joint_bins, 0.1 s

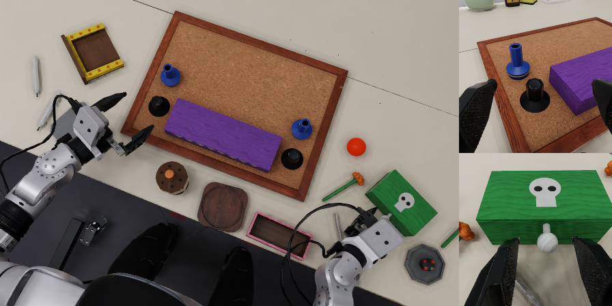R joints -2 -26 -7 -18 41 34 -34, 306 -300 34, 80 -41 -44, -45 -89 1, 45. L joints 6 58 -7 -9 -52 -3 -15, 313 213 92, 88 -42 -22, -43 -90 2, 80. Camera 147 -46 849, 21 8 -97, 37 -93 0

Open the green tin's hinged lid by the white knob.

128 128 128 128 128 128 128 123 128 128 128 128 128 128 128 255
